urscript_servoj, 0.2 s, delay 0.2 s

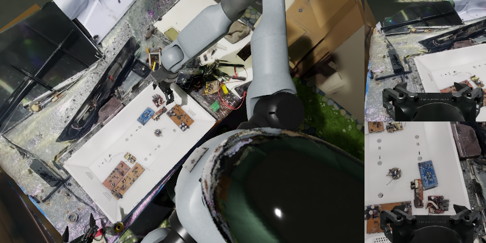R joints -139 -46 64 108 68 -23 -15, 404 -159 133, 10 33 -94, 97 -23 2, 102. L joints 112 -69 -90 -114 -13 28 68, 292 459 223, 74 -31 -60, -38 -93 1, 102. Camera 101 35 1076, 14 -17 -97, -78 -63 0
servoj([-2.4188, -0.8086, 1.1171, 1.8768, 1.1844, -0.4025, -0.2639]) # right
rq_move(0) # right
servoj([1.9510, -1.1969, -1.5639, -1.9877, -0.2190, 0.4873, 1.1881]) # left
rq_move(0) # left

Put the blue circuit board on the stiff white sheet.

servoj([-2.4747, -0.9981, 1.0836, 1.8744, 1.2670, -0.4064, -0.1683]) # right
